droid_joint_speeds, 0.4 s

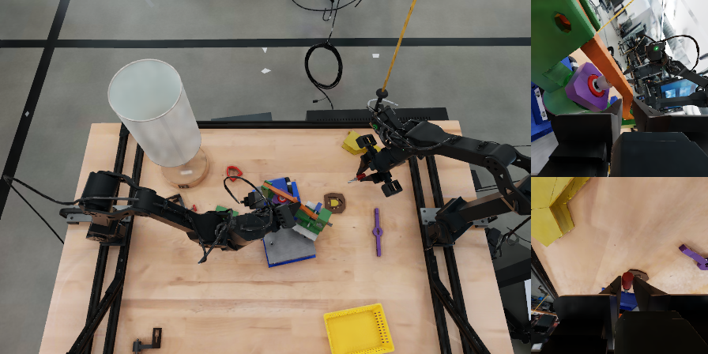R joints -50 80 40 -36 -23 107, 157 -245 75, -8 44 -90, -91 -40 -11, 14. L joints -7 112 56 37 -40 -76, 38 -48 158, 54 -81 -25, -23 -43 88, 12. Camera -271 15 1049, 40 1 -92, 1 -100 -1

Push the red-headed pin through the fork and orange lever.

[0.22, 0.14, 0.26, 0.02, -0.05, -0.12, 1.00, 0.00, 0.00, 0.00, 0.00, 0.00, 0.00, 1.00]
